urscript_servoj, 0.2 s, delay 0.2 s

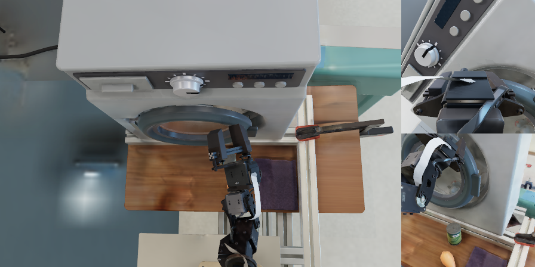R joints -8 -20 62 -23 -56 68, 298 19 329, 96 22 19, 29 -62 -73, 47. Camera 168 -4 927, 21 11 -97, 4 -99 -10
servoj([-0.1435, -0.3442, 1.0890, -0.4100, -0.9860, 1.1838])
rq_move(4)

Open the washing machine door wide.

servoj([-0.4421, -0.0997, 1.0757, -0.8274, -1.3159, 1.0621])
rq_move(0)
